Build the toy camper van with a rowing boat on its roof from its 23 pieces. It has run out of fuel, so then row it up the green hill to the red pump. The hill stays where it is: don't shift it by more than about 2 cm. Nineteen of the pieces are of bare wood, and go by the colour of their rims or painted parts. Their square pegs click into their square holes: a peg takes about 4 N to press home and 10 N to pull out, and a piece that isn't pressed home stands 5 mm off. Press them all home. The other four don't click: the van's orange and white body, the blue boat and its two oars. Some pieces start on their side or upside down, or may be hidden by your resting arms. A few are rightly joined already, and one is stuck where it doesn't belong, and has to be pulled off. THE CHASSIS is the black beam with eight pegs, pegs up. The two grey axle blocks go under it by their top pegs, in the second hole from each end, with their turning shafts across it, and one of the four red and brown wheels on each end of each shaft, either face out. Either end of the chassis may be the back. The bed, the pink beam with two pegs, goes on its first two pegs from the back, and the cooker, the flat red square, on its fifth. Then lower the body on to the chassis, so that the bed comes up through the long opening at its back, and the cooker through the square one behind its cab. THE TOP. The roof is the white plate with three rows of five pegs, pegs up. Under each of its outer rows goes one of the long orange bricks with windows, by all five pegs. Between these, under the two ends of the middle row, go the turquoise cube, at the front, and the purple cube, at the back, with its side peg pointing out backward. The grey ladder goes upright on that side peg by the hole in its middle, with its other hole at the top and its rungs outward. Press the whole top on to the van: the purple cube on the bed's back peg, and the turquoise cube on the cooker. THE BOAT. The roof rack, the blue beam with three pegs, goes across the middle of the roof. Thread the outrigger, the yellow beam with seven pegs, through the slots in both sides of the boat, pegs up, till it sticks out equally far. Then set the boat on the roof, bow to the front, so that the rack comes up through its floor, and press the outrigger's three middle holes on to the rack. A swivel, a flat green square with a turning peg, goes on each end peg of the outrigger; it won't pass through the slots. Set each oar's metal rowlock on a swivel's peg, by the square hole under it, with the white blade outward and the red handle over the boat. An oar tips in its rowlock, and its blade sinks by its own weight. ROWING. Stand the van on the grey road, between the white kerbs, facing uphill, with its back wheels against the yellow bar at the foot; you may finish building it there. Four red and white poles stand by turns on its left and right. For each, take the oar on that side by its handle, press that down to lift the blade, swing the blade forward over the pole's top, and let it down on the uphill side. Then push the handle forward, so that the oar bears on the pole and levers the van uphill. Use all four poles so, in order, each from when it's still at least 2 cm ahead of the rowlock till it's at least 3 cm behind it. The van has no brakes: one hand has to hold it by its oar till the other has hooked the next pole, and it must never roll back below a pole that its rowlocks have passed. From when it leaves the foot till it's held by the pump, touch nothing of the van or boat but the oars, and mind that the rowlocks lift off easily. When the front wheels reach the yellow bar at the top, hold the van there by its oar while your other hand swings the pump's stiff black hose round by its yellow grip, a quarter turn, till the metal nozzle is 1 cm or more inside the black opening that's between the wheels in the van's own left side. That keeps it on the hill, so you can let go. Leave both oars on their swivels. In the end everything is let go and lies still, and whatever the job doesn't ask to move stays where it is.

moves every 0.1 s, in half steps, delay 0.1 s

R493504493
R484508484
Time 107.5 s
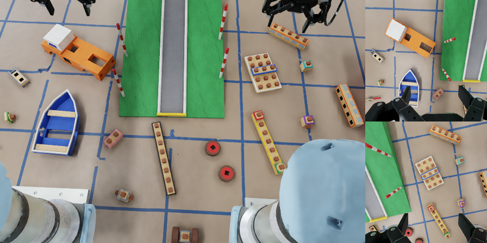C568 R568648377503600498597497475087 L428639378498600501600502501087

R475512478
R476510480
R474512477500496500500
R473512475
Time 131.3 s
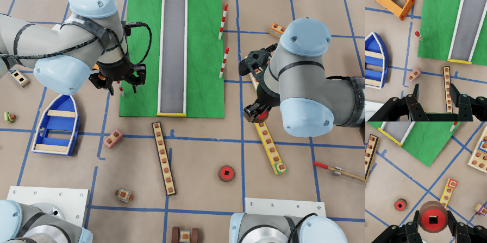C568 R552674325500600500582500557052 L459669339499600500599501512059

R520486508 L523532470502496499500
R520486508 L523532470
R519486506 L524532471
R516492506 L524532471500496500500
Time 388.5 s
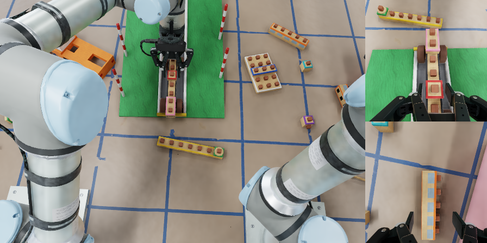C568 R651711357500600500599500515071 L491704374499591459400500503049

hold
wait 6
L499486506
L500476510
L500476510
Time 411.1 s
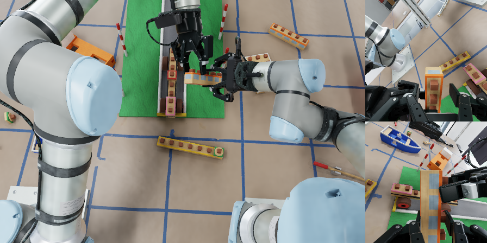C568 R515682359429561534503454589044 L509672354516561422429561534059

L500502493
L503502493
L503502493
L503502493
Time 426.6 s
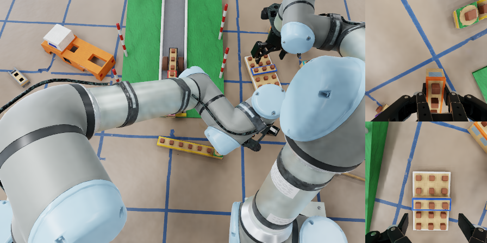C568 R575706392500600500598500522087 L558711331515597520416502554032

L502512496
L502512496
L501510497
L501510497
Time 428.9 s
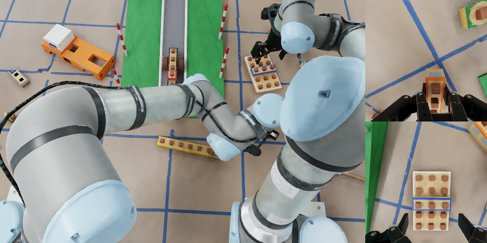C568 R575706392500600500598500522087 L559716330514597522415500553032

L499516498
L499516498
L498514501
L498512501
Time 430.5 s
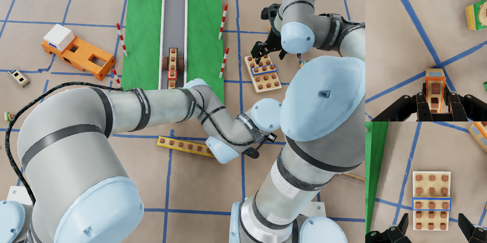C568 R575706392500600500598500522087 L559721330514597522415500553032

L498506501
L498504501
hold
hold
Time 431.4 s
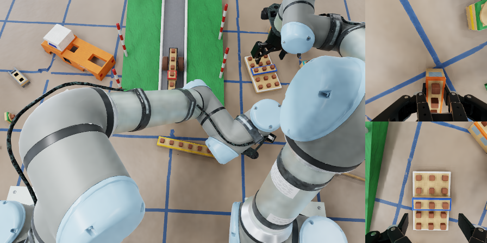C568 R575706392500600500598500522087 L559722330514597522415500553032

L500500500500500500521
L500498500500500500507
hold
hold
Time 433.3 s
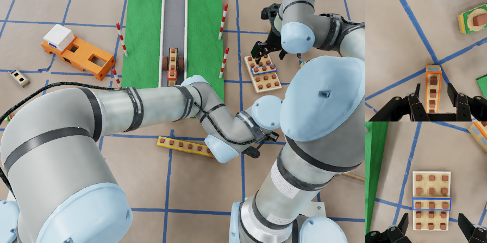C568 R575706392500600500598500522087 L558715328514597522415500553053

L497478492
L499488496
L501494497
hold
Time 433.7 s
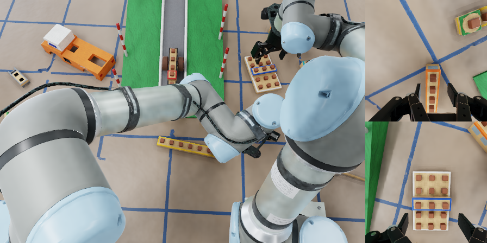C568 R575706392500600500598500522087 L557712327514597522415500553053

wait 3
L492492498
L483484500
L474476498500498500500
L466476500500496500500
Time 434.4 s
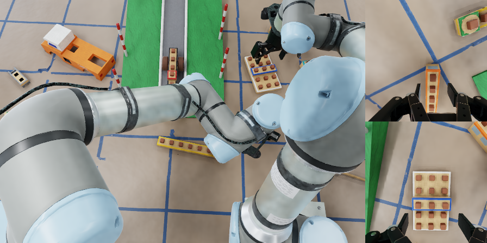C568 R575706392500600500598500522087 L557710327514597522415500553053

L458478502500492500500
L456480504498490501500
L452482504498490501500
L452482504498488501500
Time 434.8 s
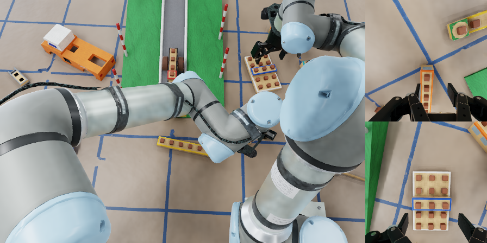C568 R575706392500600500598500522087 L553708327513597523414500551053

L452482504498488501500
L460486506498490501500
L460486506498490501500
L459488507497492499500
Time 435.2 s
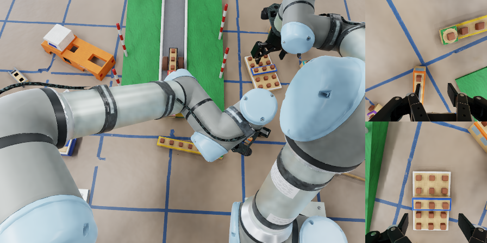C568 R575706392500600500598500522087 L547705327512597522412500547053

L456488506497490499500
L452488509497490499500
L451488507498490501500
L450488508498490501500
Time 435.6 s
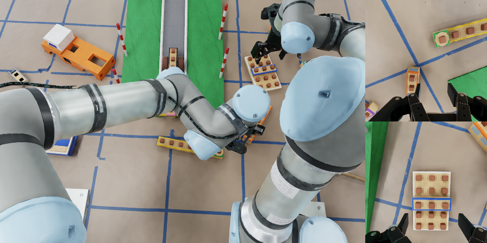C568 R575706392500600500598500522087 L543704328511597522410500544053

L450488508498488501500
L452488509498488501500
L452490509498488501534
L452490509498488501534
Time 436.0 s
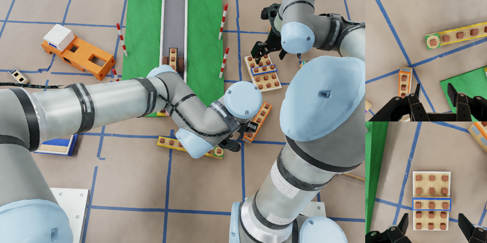C568 R575706392500600500598500522087 L537702329510597522408500540053

L451490510498490501534
L450490513498490501534
L450490513498488501526
L450490513498488501510
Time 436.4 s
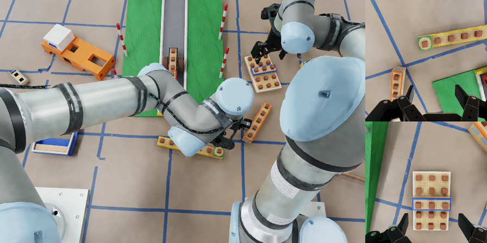C568 R575706392500600500598500522087 L531701330508597522407500536083

L449490511498488501500
L452490511498488501500
L452492511498488501500
L452492511497488499500
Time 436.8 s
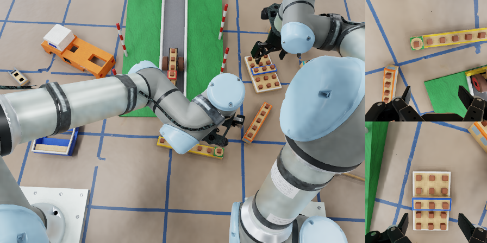C568 R575706392500600500598500522087 L526699331507597522405500531087

L450492513497488499500
L450492513497488499500
L450492513497488499500
L450492513498488501500
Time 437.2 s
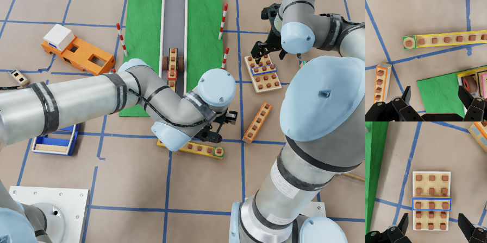C568 R575706392500600500598500522087 L520698333506598521404500526087

L451492514498488501500
L453492513498490501500
L453492513498490501500
L451492514498488501500
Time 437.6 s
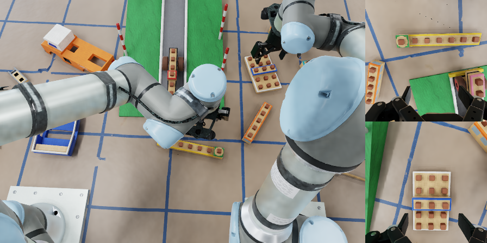C568 R575706392500600500598500522087 L515697335505598521402500522087

L451492514497488499500
L451492514497488499500
L453492516497488499500
L453492516497488499500
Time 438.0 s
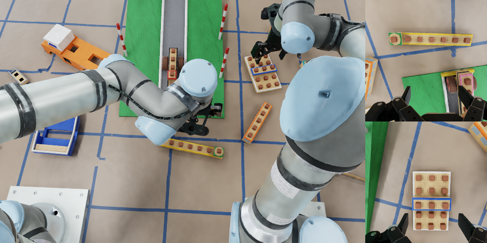C568 R575706392500600500598500522087 L509696336504598520402500517087

L451494517498488501500
L453494516498488501500
L453494516498488501500
L453494516498488501500
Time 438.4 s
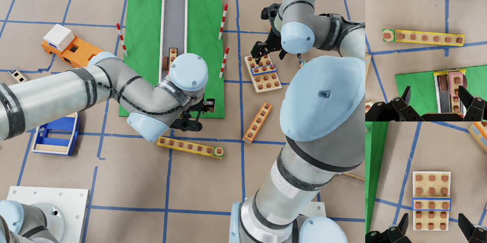C568 R575706392500600500598500522087 L504695338503598520401500513087

L453494516497488499500
L451494517497488499500
L451494517497486499500
L451494517497486499500
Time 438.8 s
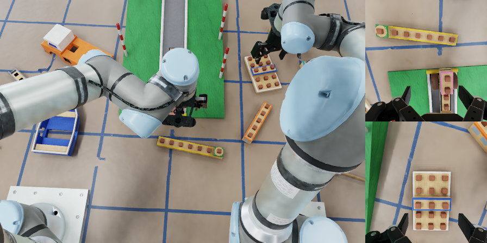C568 R575706392500600500598500522087 L498694340502598519400500508087

L453494516496486501500
L454494515496488501500
L455494516497488499500
L454494518497488499500
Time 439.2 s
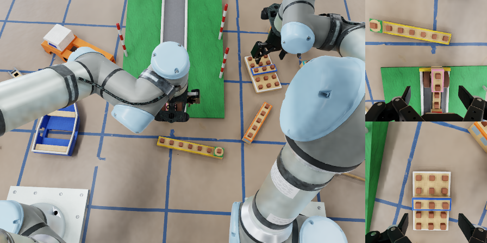C568 R575706392500600500598500522087 L493693342501598518400500502087

L454494518498488501500
L452494519498488501500
L452494519498488501500
L452496519497486499500
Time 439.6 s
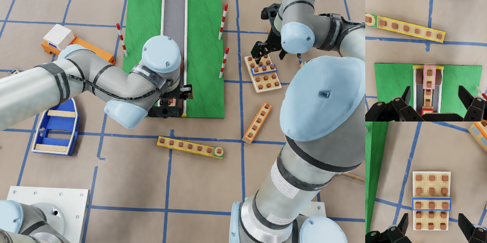C568 R575706392500600500598500522087 L488692344500598517400500497087

L452496519497486499500
L455496519497488499500
L455496519497488499500
L455496519497488499500
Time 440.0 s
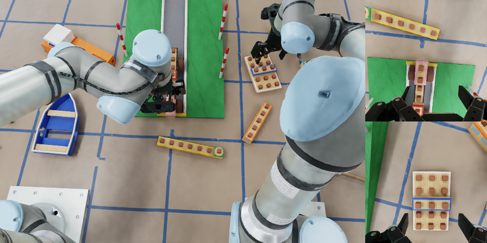C568 R575706392500600500598500522087 L482691347499599517400500492087

L455496519497488499500
L453496520497486499500
L453496520497486499500
L453494520497486499500
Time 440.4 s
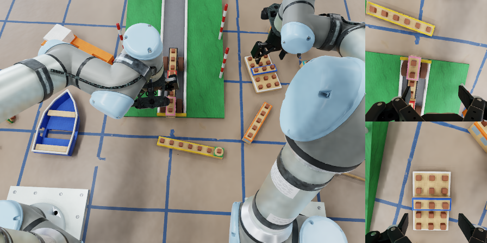C568 R575706392500600500598500522087 L477690349498599516401500487087

L453494520497486499500
L456496521497488499500
L456496521497488499500
L456496521497488499500
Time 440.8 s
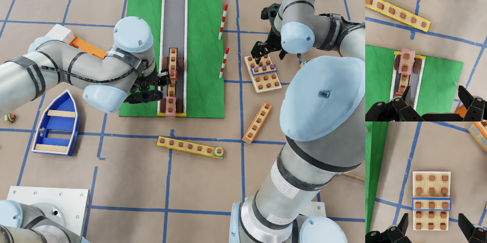C568 R575706392500600500598500522087 L471689352498599514402501481087

L456496521497488499500
L456496521497488499500
L454496522497488499500
L456496524497486499500
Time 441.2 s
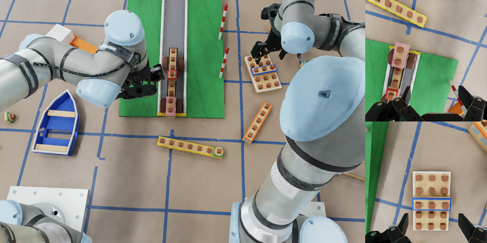C568 R575706392500600500598500522087 L466689354497599513403500477087

L456496524497486499500
L457496522497488499500
L458494524499488498500
L458494524499488498500
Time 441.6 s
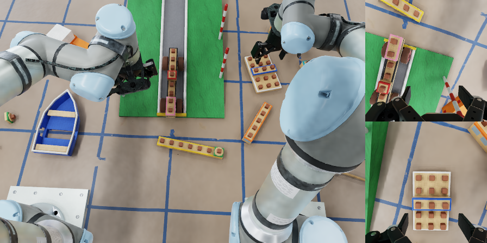C568 R575706392500600500598500522087 L461688357497599512404500472087

L457494525499488498500
L457496525497488499500
L455496526497486499500
L455496526497486499500
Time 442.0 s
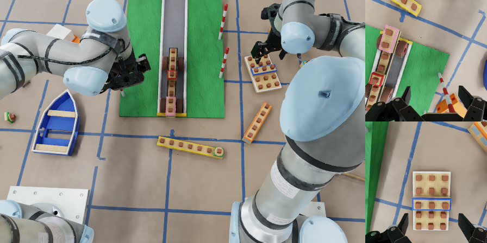C568 R575706392500600500598500522087 L456688360497599511406501467087

L455496526497486499500
L458498524497488499500
L459498526497488499500
L459498526497488499500
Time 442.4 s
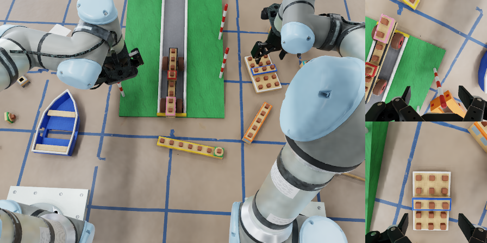C568 R575706392500600500598500522087 L451687363496599510408500462087

L458498527499488498500
L458500527499486498500
L458500527499486498500
L458500527497486499500
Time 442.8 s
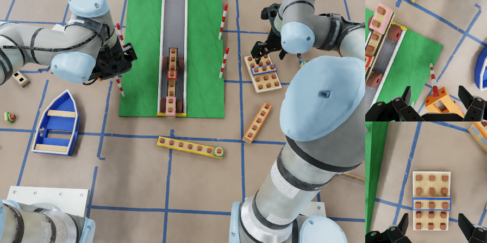C568 R575706392500600500598500522087 L446686366496599510410501457087

L458500527497486499500
L458500527497488499500
L459500529497488499500
L459500529497488499500
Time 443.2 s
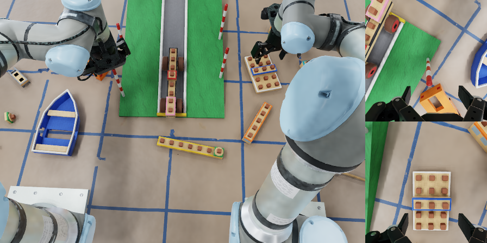C568 R575706392500600500598500522087 L441686369496600509412500452087

L459500529497488499500
L459500529499488498500
L459500529499488498500
L459500529499488498500
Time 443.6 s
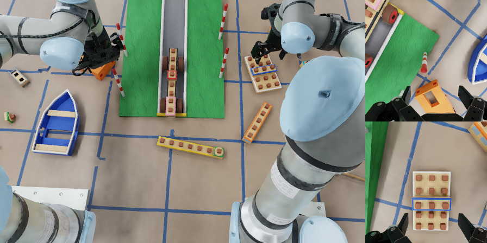C568 R575706392500600500598500522087 L437686372495600508415500448087

L459500529497488499500
L459500529496488498500
L460500530496488498500
L460502530498488497500
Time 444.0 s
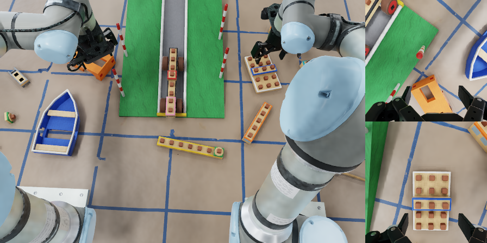C568 R575706392500600500598500522087 L432685376496600507417500444087

L460502530499488498500
L460502530499486498500
L460502530497486499500
L460502530497486499500
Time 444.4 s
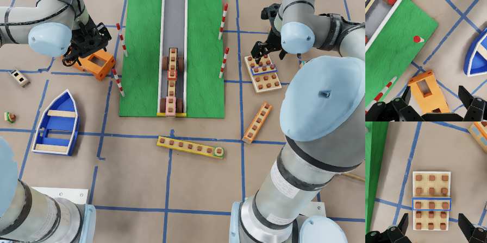C568 R575706392500600500598500522087 L427685379496600506420501440087

L458502531497488499500
L460502530499488498500
L460504530499488498500
L463504531499488498500
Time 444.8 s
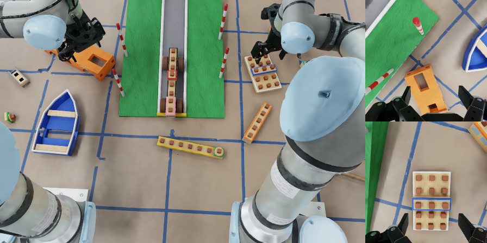C568 R575706392500600500598500522087 L422685383496600505423500436087

L461504532498488497500
L461504532498488497500
L461504532496488498500
L461504532497488499500
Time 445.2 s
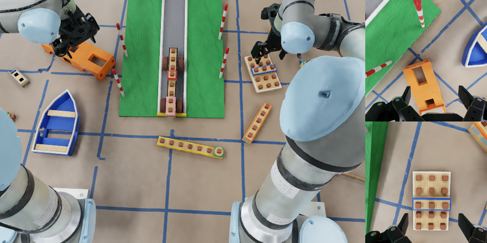C568 R575706392500600500598500522087 L418685387497600505427501432087

L462504533497488499500
L464504532499488498500
L462506533499488498500
L462506533499488498500
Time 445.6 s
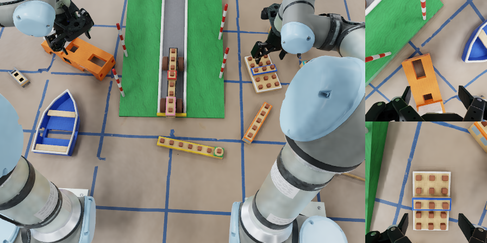C568 R575706392500600500598500522087 L414685390497600504430500429087

L462508533499488498500
L462508533499488498500
L462508533499488498500
L462508533498488497500
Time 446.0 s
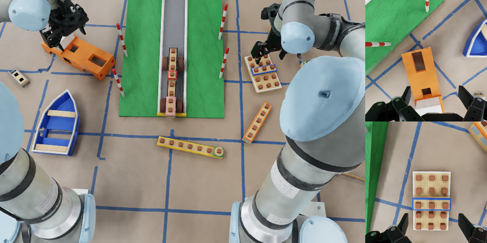C568 R575706392500600500598500522087 L409686394497600503433501425087

L464508535498488497500
L464508532496490498500
L465510534497490499500
L465512534497490499500
